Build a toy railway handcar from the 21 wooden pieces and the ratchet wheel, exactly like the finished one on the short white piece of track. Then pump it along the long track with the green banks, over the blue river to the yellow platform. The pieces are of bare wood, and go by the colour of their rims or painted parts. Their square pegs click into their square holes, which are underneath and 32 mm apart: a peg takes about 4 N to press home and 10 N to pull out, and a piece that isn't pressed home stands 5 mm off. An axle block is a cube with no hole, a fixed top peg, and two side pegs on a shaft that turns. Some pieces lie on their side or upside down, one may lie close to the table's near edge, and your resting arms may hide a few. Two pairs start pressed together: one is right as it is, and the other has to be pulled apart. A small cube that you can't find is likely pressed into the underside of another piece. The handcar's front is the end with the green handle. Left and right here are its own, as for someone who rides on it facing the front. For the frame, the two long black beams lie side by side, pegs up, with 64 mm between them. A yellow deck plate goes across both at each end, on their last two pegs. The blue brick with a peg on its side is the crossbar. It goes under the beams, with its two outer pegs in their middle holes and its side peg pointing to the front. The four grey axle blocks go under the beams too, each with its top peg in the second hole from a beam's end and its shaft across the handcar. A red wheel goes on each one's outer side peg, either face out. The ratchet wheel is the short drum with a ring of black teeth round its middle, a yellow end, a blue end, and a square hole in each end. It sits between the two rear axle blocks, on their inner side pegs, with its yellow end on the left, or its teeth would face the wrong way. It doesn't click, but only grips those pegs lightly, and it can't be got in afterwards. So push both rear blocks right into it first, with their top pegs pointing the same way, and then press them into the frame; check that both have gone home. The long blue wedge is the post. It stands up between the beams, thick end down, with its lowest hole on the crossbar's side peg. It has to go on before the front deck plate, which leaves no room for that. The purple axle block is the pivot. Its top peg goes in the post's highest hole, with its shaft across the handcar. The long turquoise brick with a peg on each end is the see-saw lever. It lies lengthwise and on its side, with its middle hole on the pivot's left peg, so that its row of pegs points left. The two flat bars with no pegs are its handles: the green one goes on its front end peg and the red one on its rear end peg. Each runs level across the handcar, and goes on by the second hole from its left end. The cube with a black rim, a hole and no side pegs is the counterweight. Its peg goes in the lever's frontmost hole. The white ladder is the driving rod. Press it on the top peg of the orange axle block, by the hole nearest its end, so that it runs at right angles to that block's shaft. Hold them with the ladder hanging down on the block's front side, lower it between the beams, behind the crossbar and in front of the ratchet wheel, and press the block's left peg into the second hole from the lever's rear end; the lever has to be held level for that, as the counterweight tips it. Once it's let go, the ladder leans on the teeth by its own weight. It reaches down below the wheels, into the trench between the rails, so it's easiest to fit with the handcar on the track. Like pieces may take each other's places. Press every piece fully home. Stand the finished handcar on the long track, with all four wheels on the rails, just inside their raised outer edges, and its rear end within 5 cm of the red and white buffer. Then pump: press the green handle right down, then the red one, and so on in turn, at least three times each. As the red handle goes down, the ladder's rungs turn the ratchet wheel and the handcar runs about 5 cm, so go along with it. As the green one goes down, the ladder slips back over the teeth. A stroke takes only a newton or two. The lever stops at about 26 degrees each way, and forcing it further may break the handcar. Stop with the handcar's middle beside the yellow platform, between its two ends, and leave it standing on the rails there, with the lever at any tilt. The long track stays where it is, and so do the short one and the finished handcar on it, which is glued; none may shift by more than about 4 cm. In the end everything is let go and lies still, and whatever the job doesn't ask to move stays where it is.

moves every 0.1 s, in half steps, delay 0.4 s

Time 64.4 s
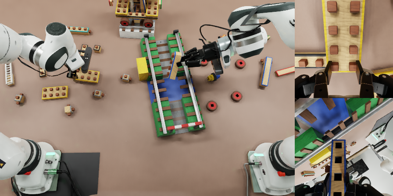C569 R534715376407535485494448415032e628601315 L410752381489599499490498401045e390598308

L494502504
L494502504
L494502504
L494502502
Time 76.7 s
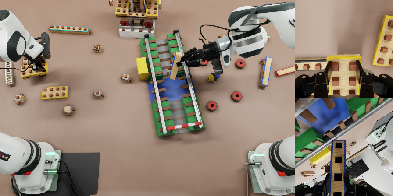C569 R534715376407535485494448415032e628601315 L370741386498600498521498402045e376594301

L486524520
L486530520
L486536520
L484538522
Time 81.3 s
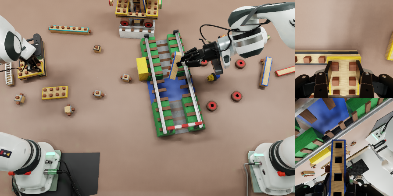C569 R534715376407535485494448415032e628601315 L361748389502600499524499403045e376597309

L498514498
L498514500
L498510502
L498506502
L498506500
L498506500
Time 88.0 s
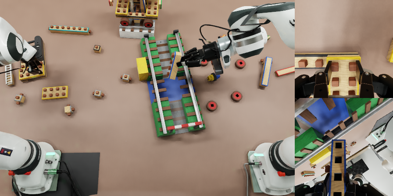C569 R534715376407535485494448415032e628601315 L361752388504600497523496403046e376599313

hold
hold
hold
hold
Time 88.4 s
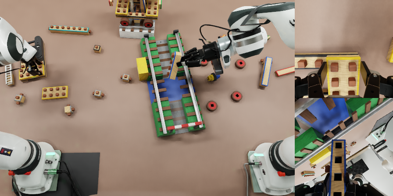C569 R534715376407535485494448415032e628601315 L361752388504600497523496403062e376599313

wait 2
R482500520500506504490 L504472502500500498493
R464500538500510508490 L510444502500500496493
R440498554500514512490 L540440502496500488493
R420500564500518514490 L568438500494498482500
R410504566502518514490 L590446496494498476500
R430506550502514510490 L574462496496498480500
R430506550504512510490 L576470496496500480500
R430504556504514512490 L580474496494500478500
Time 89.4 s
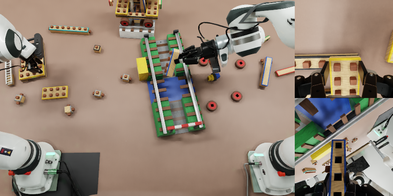C569 R530714381406532488493447415032e627603317 L364748389507600496523494403055e376598311

R422500564506518514490 L592472496494500474500
R438502552506514510490 L572474498496500480500
R458504534506510506490 L574476500496500480500
R478504522506506504490 L578476500494500478500
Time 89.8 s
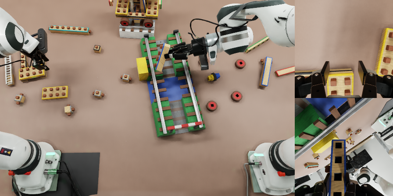C569 R520714387404527493491445417032e624607323 L375744390517598493523489403055e377597309

R490500516506506504490 L592474500492500474500
R496498512506506502490 L570480500494500480500
R496498510506506502490 L572484502494500480500
R496498508506506502490 L576486502492500478500
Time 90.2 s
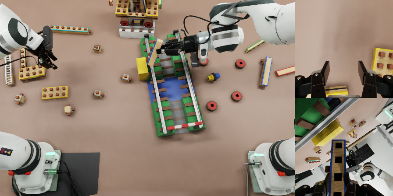C569 R512714393403523496490445417032e621611327 L387741390528595490522483404055e378597309

R496498506504506502490 L588488504490500476500
L568494504492500482500
L570494506492500482500
R504502500 L576494506492500480500
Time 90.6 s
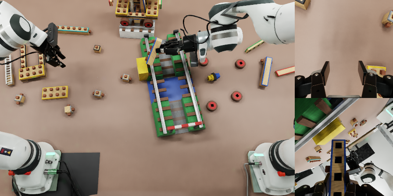C569 R511714394403523498489446417032e621612328 L399738390539591487520478405055e379597309

R506502500 L588490506492500476500
R506502500 L566494506494500482500
R504500498 L568494506492500482500
R502500496 L574492506492500478500
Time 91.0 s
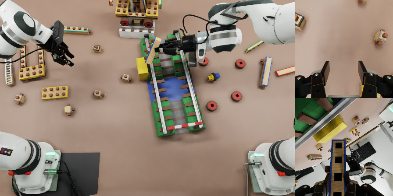C569 R510714395402522500488447416032e621612328 L411735390549586484517472406055e380598311

R502498496 L586490506490500474500
R502498496 L566496506492500482500
R502498496 L568496506492500482500
R502498496 L574494506492500480500
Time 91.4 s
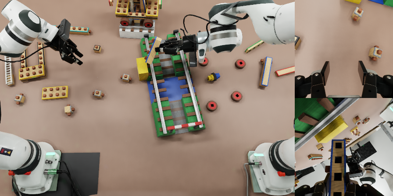C569 R511714395402522500488447416032e621612328 L422733391558579481514467407055e381600314

R502498496 L586488506490500476500
R500496498 L566494506492500482500
R500496498 L566496506492500480500
R500496500 L572494508492500478500
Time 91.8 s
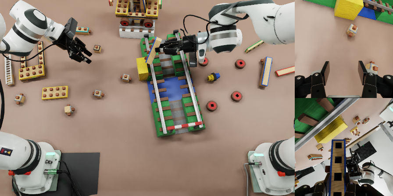C569 R511714395402522500488447416032e621612328 L434731391566572479511463408055e383602317

R500496500 L584490506490500474500
R500496500 L564496506492500482500
R500496500 L568496506492500482500
R500496500 L572494506492500480500
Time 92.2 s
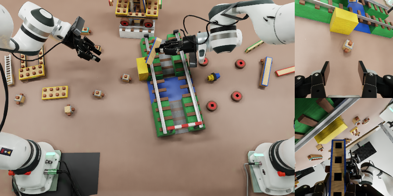C569 R511714395402522500488447416032e621612328 L446729392574563476507458409055e385604320

R500496500 L586490506490500476500
R502496500 L566496506492500482500
R502496500 L568498506492500480500
L572496508492500478500
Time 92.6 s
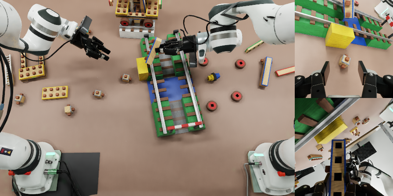C569 R511714395402522500488447416032e621612328 L457726392580554474502454411055e386607324

L584492506490500474500
L564496504492500482500
L568498506492500482500
L568496506492500482500
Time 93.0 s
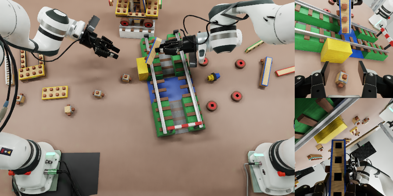C569 R511714395402522500488446416032e621612328 L469724393586544473497451413055e388610328

L570494504492500480500
L566498504492500482500
L546504502494500488500
L536510498494500492500
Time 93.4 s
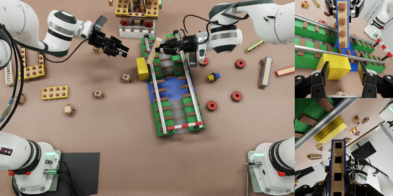C569 R511714395402522500488447416032e621612328 L480722394590533472492449414055e390614333

L530512496
L530512492
L528512490
L528514490
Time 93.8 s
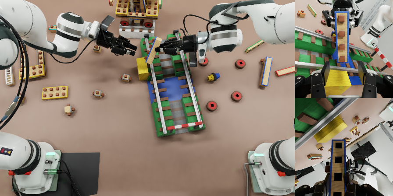C569 R511714395402522500488447416032e621612328 L489720394593524471488447416055e392618336

L526516492
L526518492500500502500
L526520492
L522522494
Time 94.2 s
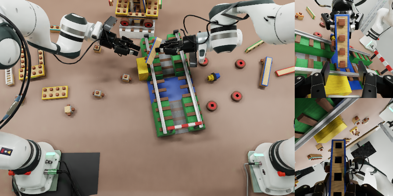C569 R511714395402522500488447416032e621612328 L492720394593522471486447417055e392620337

L516522494
L512522496
L508520498
L508520498
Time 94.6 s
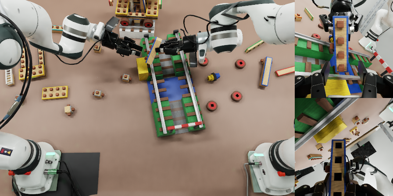C569 R511714395402522500488447416032e621612328 L495719393593520470485447417055e393620338

L508520498
L508516496
L506512496
L502506500
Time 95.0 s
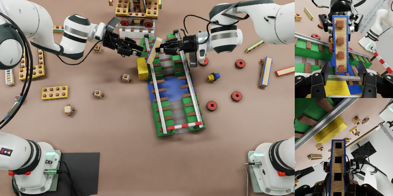C569 R511714395402522500488447416032e621612328 L496720393593520470485447417055e393621338

hold
L496500504
L496498502
hold
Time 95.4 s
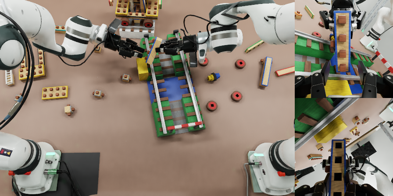C569 R511714395402522500488447416032e621612328 L497722392593522471486446417055e394621338

hold
L500498496
L500498496
hold
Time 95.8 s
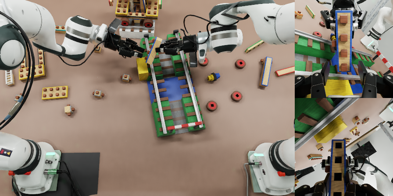C569 R511714395402522500488447416032e621612328 L497722393593522471487447416055e395621338

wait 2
L512500494498502500500
L526504490
L526504490
L532506490
L534510494
L532512498
L526512502
L524512502
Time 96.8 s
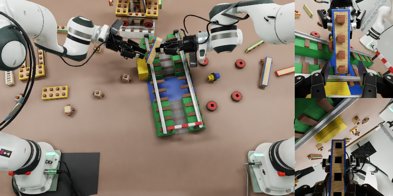C569 R511714395402522500488447416032e621612328 L499722391593522470485447417055e396621338

L522510502
L524510502
L520508502
L520508502
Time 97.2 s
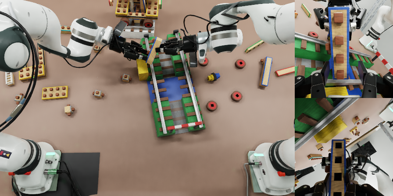C569 R511714395402522500488447416032e621612328 L503723389592522469485446417055e398622338

L520508504
L518506504
L516506504
L514506504
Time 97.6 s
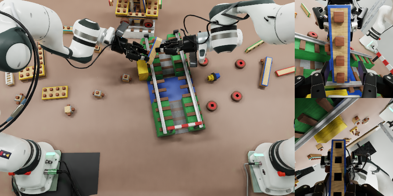C569 R511714395402522500488447416032e621612328 L505724389592522469485446417055e399623338

L510506506
L510506506
L508504506
L504502504
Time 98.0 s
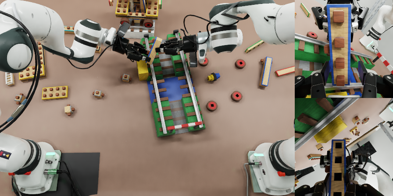C569 R511714395402522500488447416032e621612328 L506724388592522469485446417055e399623338

hold
L496498504
L496496502
L496498500
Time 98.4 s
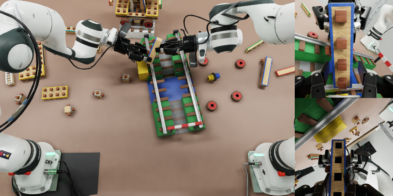C569 R511714395402522500488447416032e621612328 L508725389593523470486446417055e399624338

hold
L500500496
L500500496
L500500496
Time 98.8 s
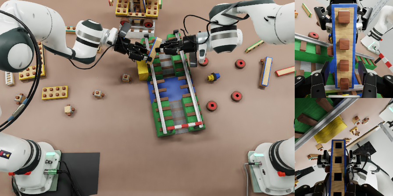C569 R511714395402522500488447416032e621612328 L508725390593522470486446417055e399624339

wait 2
L498500498498500500460
L498500498498500500460
L498500498500500500460
L498500498500500500463
L498500498500500500467
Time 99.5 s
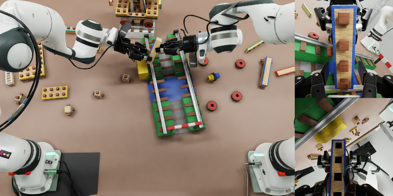C569 R511714395402522500488447416032e621612328 L508725389593522470486446417054e399624339

L498500498500500500467
L498500498500500500467
hold
hold
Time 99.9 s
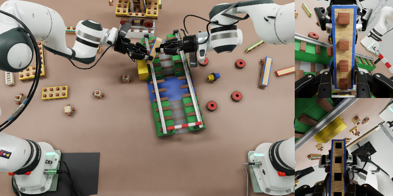C569 R511714395402522500488447416032e621612328 L508725389593522470486445417032e399624339

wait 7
R498500500500500500518
R500500500502500500518
R500500500502500500518
R500500500502500500510
L500496502
L500494504
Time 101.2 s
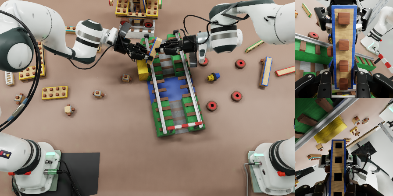C569 R511714395402522500488447416036e621612328 L508725389593522470486445417032e399624339

L502494504
L502494504
L502494504
L502494504
L502494504
R522496500 L502496502
R546492500
R570482498498500494500
R590472492496500490500
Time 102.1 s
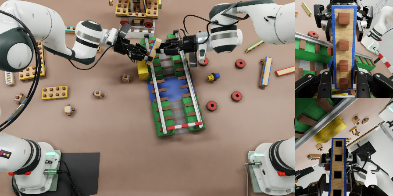C569 R511714395402522500488447416050e621612328 L507725389593522470486445418032e399624339

R600458486494500480500
R602446482490500472500
R582450480490502474500
R556464482492502480500 L498500470498500506490
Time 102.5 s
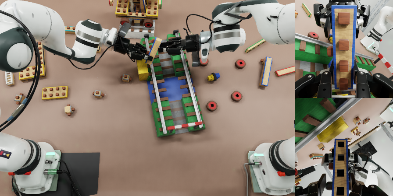C569 R515713396403523501487447416050e622610326 L507724389593522470486445417032e399624339

R532486482494502488500 L496500440496498512490
R518506486494500492500 L492500412496498518490
R512516492494500494500 L492500414496498520490
R510518496494500494500 L488498406496496524490
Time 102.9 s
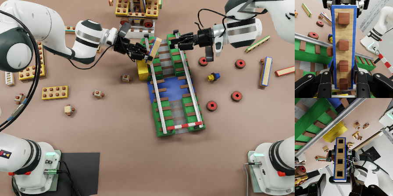C569 R527706396405532501481447417050e626603317 L507724389593522470486445417032e399623338

R508514500494500496500 L484498402494494528490
R506510502 L480498394494492532490
R504506502 L480498408494494528490
R502504504 L480498406494492532490
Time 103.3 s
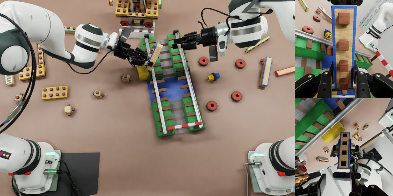C569 R530704394406535501480447418050e627600312 L508725380592526469489444418032e399619334

L478498406492490536490
L478500402492488540490
R496502500 L478498394492488542490
R496502500 L476494392494486544490
